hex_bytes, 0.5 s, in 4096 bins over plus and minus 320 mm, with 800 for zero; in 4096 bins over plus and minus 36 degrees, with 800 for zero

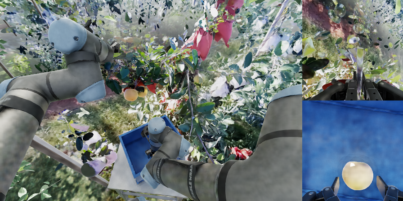R 4 786 300, 0 100 0, 80 0 59, 76. L -178 298 545, 5 62 78, 64 -62 45, 10. Camera 1755, -3 73 68, 100 4 0

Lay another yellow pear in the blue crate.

82E7F97D28038587F3202800800800800800800FFA
